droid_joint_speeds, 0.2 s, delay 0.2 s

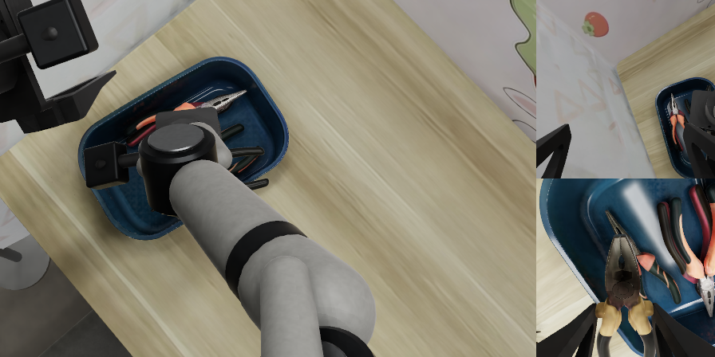R joints -96 -8 -105 -91 27 23 -43, 291 153 102, 0 1 -100, 56 83 1, 43. L joints -139 107 -118 -141 76 47 9, 279 255 371, 79 2 -61, -30 -85 -43, 89. Camera 218 -56 1017, 14 16 -98, 75 -66 0

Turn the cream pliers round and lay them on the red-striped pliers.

[0.07, -0.07, -0.02, 0.06, -0.53, -0.39, -0.11, 1.00, 0.00, 0.00, 0.00, 0.00, 0.00, 0.00, 0.00, 0.01]
